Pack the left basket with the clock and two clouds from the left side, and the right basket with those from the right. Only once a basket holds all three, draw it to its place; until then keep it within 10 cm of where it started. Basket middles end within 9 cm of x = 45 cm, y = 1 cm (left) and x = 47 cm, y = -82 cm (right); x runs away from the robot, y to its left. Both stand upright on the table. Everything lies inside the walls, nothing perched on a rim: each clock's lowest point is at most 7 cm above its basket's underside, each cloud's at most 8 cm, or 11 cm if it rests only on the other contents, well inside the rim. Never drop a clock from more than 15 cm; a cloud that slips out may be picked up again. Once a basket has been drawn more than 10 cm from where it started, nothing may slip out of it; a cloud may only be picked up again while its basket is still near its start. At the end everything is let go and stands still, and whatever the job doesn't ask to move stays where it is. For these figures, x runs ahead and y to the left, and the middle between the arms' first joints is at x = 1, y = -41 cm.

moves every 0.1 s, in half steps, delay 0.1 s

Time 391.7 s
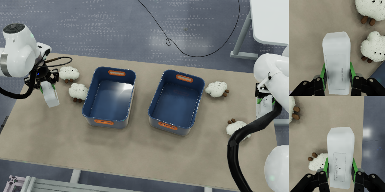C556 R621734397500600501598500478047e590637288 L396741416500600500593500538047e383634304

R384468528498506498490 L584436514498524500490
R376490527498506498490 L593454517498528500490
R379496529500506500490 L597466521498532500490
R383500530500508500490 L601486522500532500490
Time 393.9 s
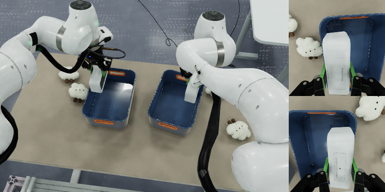C556 R551729414500600500595500468047e576643300 L450729426500600500599500487047e396642320

R500580500 L502580500
R500602500 L502602500
R500600502 L500600502
R500582502 L500580502
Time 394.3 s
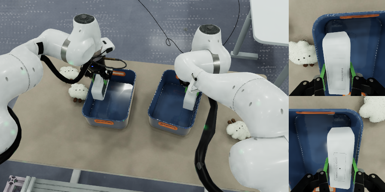C556 R551745413500600499595500468047e575645303 L450745426500600500599500487047e398644323

R500546500 L500544502
R500528498 L500530500
R498510500500500500514 L500512500500500500514
R500502500500500500511 L498504500500500500511
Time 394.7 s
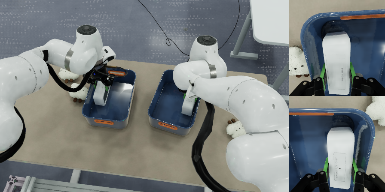C556 R551755413500600499595500468047e575647306 L450755426500600500599500487047e399646326

R500500500500500500511 L498498500500500500511
L500500500
R502490498 L500484498
R502478498 L500466498
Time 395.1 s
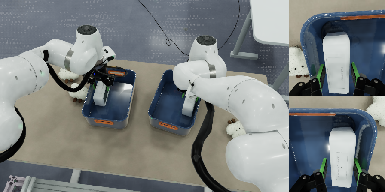C556 R551755414500600500595500468058e575647306 L450755426500600500599500487058e399646326

R508458503500506500500 L490448503500494500500
R513448507500510500500 L483446508500490500500
R536460518500524500532 L451470528500470500532
R554478528500538500532 L427492545500452500532
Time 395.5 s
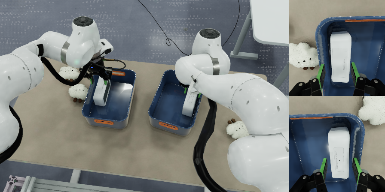C556 R553747415500600500592500462059e576646305 L447745428500600500600500494060e397644324

R575498541500552500529 L401504562500438500528
R581502551500562500519 L400502570500428500518
R585502552498564500509 L398500571500426500508
R585500550498562502500 L397500569498428498500
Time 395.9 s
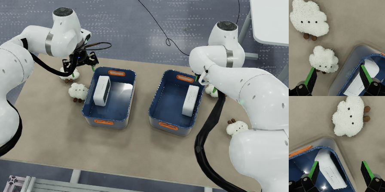C556 R569745424501600500569499428090e578648309 L426745441500600501591500542090e394646329

R572500544500556502500 L407502563500432498500
R559500537500550500500 L417500560500436500500
R533500524500534500500 L446500539500456500500
R520500516500520500500 L469500524498474500500
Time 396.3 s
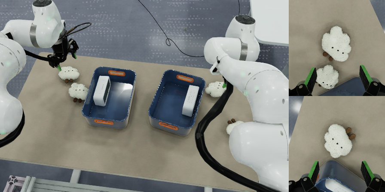C556 R585745433500600500534499406090e581653315 L405745454500600500558500581090e392651336

R509500505500510502500 L489500509500488500500
L497500504
hold
hold
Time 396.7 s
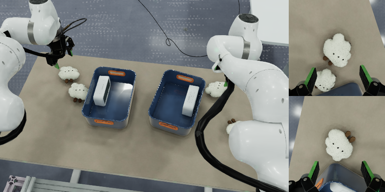C556 R586745433500600500529500404090e581654316 L404745456500600500554500584090e392653338

hold
hold
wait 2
R498518498 L500518500
R496536497 L502536500
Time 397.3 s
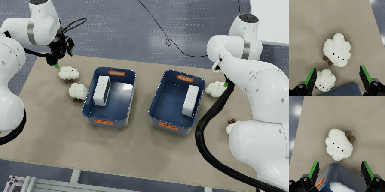C556 R586746433499600499530500404090e581655317 L404746455500600500554500584090e392653338

R498574498 L502574502
R500594500 L500596504
R500592502 L500594502
R498574502 L500574502
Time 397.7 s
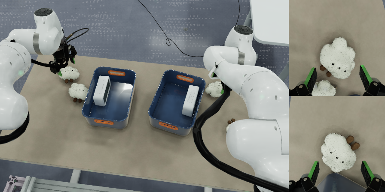C556 R586761433500600499530499404090e581658319 L404761455499600500554500584090e393656341

R498542500 L502540502
R500528498 L502528502
R498510500500500500460 L502512502500500498460
R498502500500500500460 L500504502500500498460
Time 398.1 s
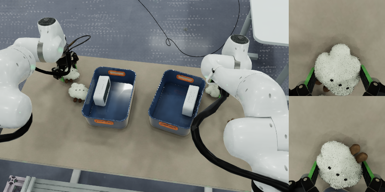C556 R585770433500600499530499404089e580661322 L404769455500600500554500584088e393658343

R500498500500500500460 L500500502500500500460
R500502498500500500460 L500504500498500500460
R500484498500500500460 L502486500498500500460
R500466498500500500460 L502466500498500500460
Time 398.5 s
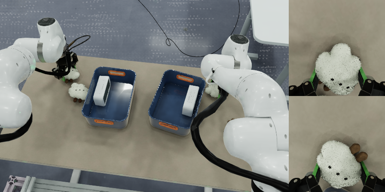C556 R585769433500600499530500405079e580660321 L404769455500600500554500584077e393658343

R500422498 L517422494
R502392498 L532390484
R491388495 L567390468
R481404492500504498490 L588410459
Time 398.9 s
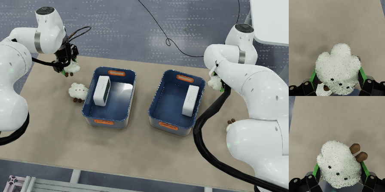C556 R585753433499600500530500405079e580656318 L410752453501600500554500584077e394654338

R444444490500512498490 L607448453
R416466484500518498490 L611464451
R387490479500524498490 L612486446
R380498476500530498490 L614496446
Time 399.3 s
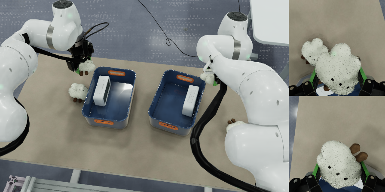C556 R571741431499600500520500402079e577652313 L432741444501600500554500584077e398649330

R381500478500534498490 L615502448
R381500478500536498490 L615500450
R391498481502530500490 L605498455
R401498484502524500490 L596498460
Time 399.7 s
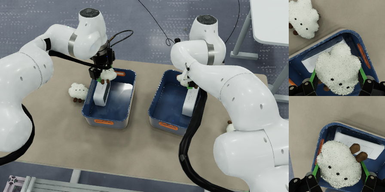C556 R542741426500600499493499400079e568651310 L460741431500600499554500584077e404648327

R436498489502516500490 L564500476
R461498493500510498490 L541502485
R490500501 L512498497
L502496500
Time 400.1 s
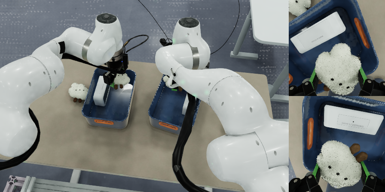C556 R532741424500600499485499401079e565651309 L470741427500600500554500584077e408649326

hold
hold
hold
hold
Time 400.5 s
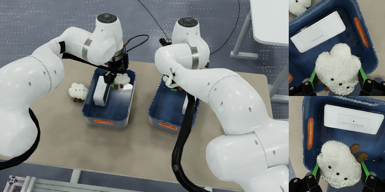C556 R532741424500600499485499401079e564652310 L470741427500600500554500584077e408649326

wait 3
R502518500 L500520502
R504538500 L500540502
R502580502 L502580502
R498606504 L502602502
R497602504 L502600502
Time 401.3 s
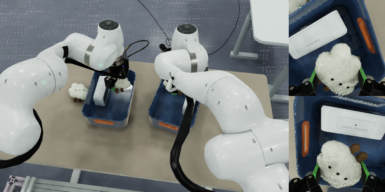C556 R533752424501600499485499401079e564654311 L470752427499600499554501584077e409651328

R498580504 L502580502
R500544500 L502546500
R500530500 L500528500
R498514502500502502514 L500512500502500500514
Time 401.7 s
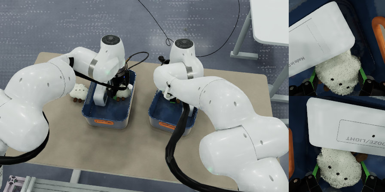C556 R533767424501600499485499401079e562658315 L470767427500600500554501584077e412655331

R498506502500502502511 L500504500502500500513
R498500502502500502511 L500500500500500500513
R498500502502500502505 L500498500500500500505
R500484500 L500488500
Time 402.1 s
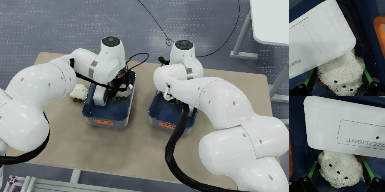C556 R533768424500600500484500401090e562658315 L470768427500600500554500584090e412655332

R502468500 L500480500
R515428488 L500452498
R530402478 L498430498
R563406456 L490418497
